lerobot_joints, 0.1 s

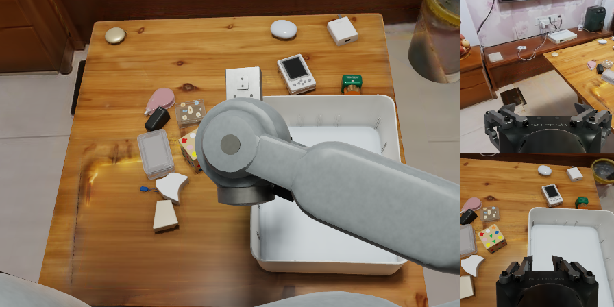R joints -25 34 -39 129 114 -24 81, 409 -196 177, 50 -7 -86, 2 -100 9, 34. L joints 110 -68 -91 -115 -14 29 68, 308 460 245, 77 -31 -56, -38 -93 -1, 102. Camera 6 -215 863, 49 9 -86, 6 -100 -7
{"right_j1.pos": -25.4, "right_j2.pos": 34.0, "right_j3.pos": -39.4, "right_j4.pos": 128.8, "right_j5.pos": 113.9, "right_j6.pos": -24.3, "right_j7.pos": 81.3, "right_grip.pos": 33, "left_j1.pos": 109.8, "left_j2.pos": -68.1, "left_j3.pos": -91.2, "left_j4.pos": -114.7, "left_j5.pos": -13.5, "left_j6.pos": 28.8, "left_j7.pos": 68.4, "left_grip.pos": 100}

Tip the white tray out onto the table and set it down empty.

{"right_j1.pos": -25.1, "right_j2.pos": 34.0, "right_j3.pos": -39.3, "right_j4.pos": 129.0, "right_j5.pos": 113.8, "right_j6.pos": -24.5, "right_j7.pos": 81.4, "right_grip.pos": 34, "left_j1.pos": 109.8, "left_j2.pos": -68.1, "left_j3.pos": -91.2, "left_j4.pos": -114.7, "left_j5.pos": -13.5, "left_j6.pos": 28.8, "left_j7.pos": 68.4, "left_grip.pos": 100}
